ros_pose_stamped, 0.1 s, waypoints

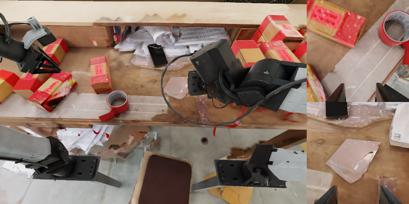R 255 -126 196, 77 11 -62, 16 -99 2, 40. L 272 345 222, 32 -42 -85, -75 -66 5, 30. Camera -82 1 553, 56 3 -83, 3 -100 -1
right_pose: {position: {x: 0.2548, y: -0.1262, z: 0.1963}, orientation: {x: -0.898, y: -0.075, z: -0.432, w: 0.026}}
right_gripper: {position: 0.0405}
left_pose: {position: {x: 0.2719, y: 0.3449, z: 0.2225}, orientation: {x: 0.878, y: -0.390, z: 0.242, w: 0.134}}
left_gripper: {position: 0.0299}

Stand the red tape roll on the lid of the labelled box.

right_pose: {position: {x: 0.2548, y: -0.0903, z: 0.1800}, orientation: {x: -0.898, y: -0.051, z: -0.437, w: 0.012}}
right_gripper: {position: 0.0396}
left_pose: {position: {x: 0.2699, y: 0.3824, z: 0.2401}, orientation: {x: 0.908, y: -0.322, z: 0.249, w: 0.098}}
left_gripper: {position: 0.0296}
